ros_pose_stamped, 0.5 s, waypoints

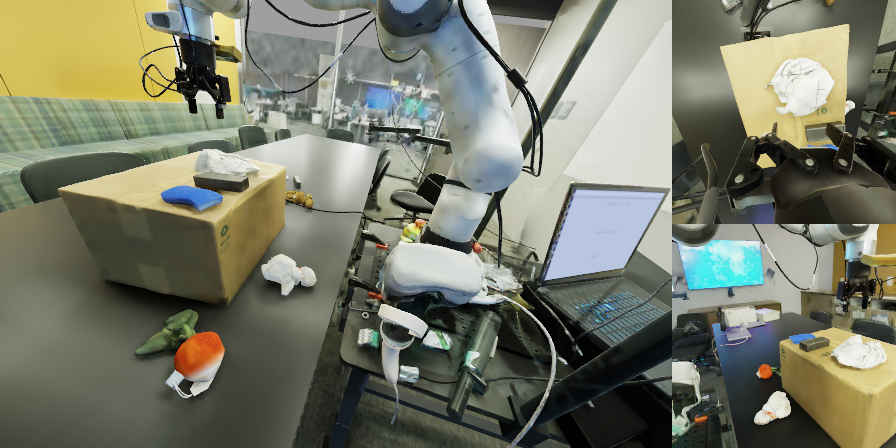R 719 17 424, 0 0 -100, -100 1 0, 85. Camera 194 565 512, 17 -86 -49, -95 -27 15
pose: {position: {x: 0.7193, y: 0.0168, z: 0.4236}, orientation: {x: 0.705, y: -0.709, z: -0.001, w: 0.001}}
gripper: {position: 0.0854}

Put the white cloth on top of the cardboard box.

pose: {position: {x: 0.7196, y: 0.0169, z: 0.4236}, orientation: {x: 0.704, y: -0.710, z: 0.001, w: 0.000}}
gripper: {position: 0.0856}
